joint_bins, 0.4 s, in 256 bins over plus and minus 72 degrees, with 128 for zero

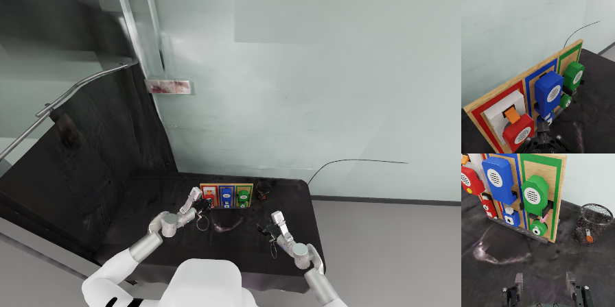R joints -15 58 -3 -120 48 26 8, 435 -208 161, 73 50 -48, 57 -82 1, 61. L joints -28 46 41 -115 -54 33 9, 502 68 226, 73 -56 -38, -61 -79 1, 0. Camera -41 -64 1186, 67 5 -74, 8 -100 1

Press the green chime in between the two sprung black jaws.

126 130 130 129 129 127 131 220 153 159 117 120 120 109 121 0
